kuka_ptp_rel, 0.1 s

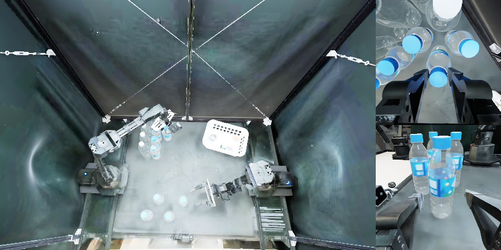R joints 13 23 56 -1 -79 0, -117 -40 100, -26 96 -2, 96 26 1, 62. L joints 41 15 -12 -2 86 80, 281 142 190, 0 -3 -100, 77 -64 1, 28. Camera -230 13 1252, 45 -1 -90, 1 -100 2

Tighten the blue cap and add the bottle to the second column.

R: PTP_REL {A1 -0.01, A2 -0.07, A3 0.01, A4 -0.03, A5 0.04, A6 0.00}
R: GRIP(63.0)
L: PTP_REL {A1 0.06, A2 -0.11, A3 0.65, A4 -0.11, A5 -0.64, A6 0.08}
L: GRIP(15.3)
